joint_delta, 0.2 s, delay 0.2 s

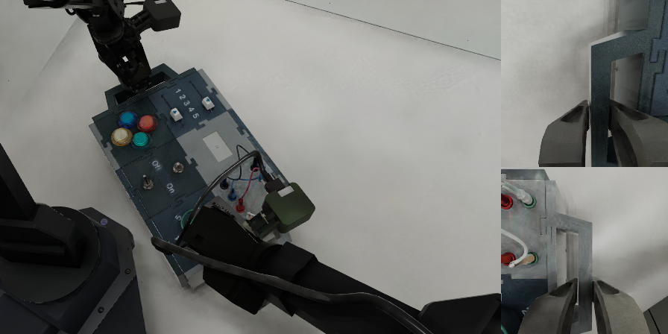R joints 77 26 13 -15 57 114, 132 81 84, 18 -11 -98, -47 -88 2, 15. L joints 25 12 34 -9 42 58, 316 414 86, 7 -5 -100, -49 -87 1, 14. Camera -16 0 752, 38 21 -90, 48 -88 0

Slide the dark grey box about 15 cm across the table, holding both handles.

R499504492497490509485 L507512489494487510486
